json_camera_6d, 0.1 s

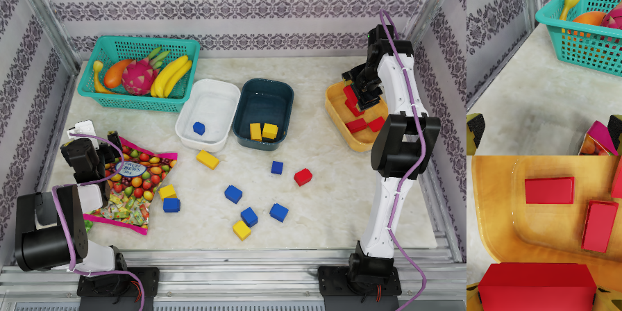R 352 -177 1036, -5 23 97, 40 90 -19, 63. L -398 -45 1003, -31 -58 75, 94 -27 19, 93. Camera 953, -1 -49 -87
{"right": {"position": [0.352, -0.177, 1.036], "rotation": [0.917, -0.377, 0.131, 0.396, 0.898, -0.192], "gripper": 0.063}, "left": {"position": [-0.398, -0.045, 1.003], "rotation": [-0.095, -0.768, -0.633, 0.945, -0.270, 0.186], "gripper": 0.093}}

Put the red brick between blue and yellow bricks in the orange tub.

{"right": {"position": [0.366, -0.187, 1.097], "rotation": [0.935, -0.336, 0.113, 0.351, 0.925, -0.145], "gripper": 0.022}, "left": {"position": [-0.398, -0.045, 1.003], "rotation": [-0.094, -0.768, -0.634, 0.945, -0.270, 0.186], "gripper": 0.093}}
